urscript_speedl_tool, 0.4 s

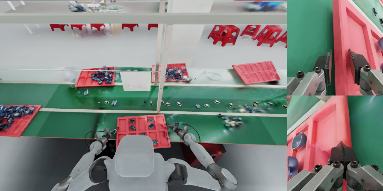R 221 1203 552, -56 50 66, 70 71 5, 0. L -287 1202 508, 45 49 75, 70 -71 5, 23. Camera 1231, -1 79 62, 100 1 0

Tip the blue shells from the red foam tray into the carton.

speedl(in_tool([0.015, 0.012, -0.021, -0.05, 0.08, 0.05]), a=5) # right
rq_move(217) # right
speedl(in_tool([0.015, 0.016, 0.013, 0.00, -0.03, 0.02]), a=5) # left
rq_move(255) # left
